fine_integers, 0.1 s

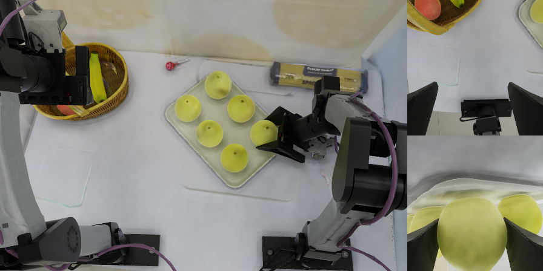R 293 -139 38, -2 58 -82, -98 17 14, 71. L 278 272 312, 45 -2 -89, -3 -100 1, 87. Camera -2 -22 885, 33 5 -94, 2 -100 -5
29267,-13892,3833,-16882,20961,6832,7109,27788,27237,31162,30407,-434,7238,8665

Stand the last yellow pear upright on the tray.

29266,-13895,3829,-16886,20965,6811,8662,27796,27237,31156,30420,-438,7247,8668
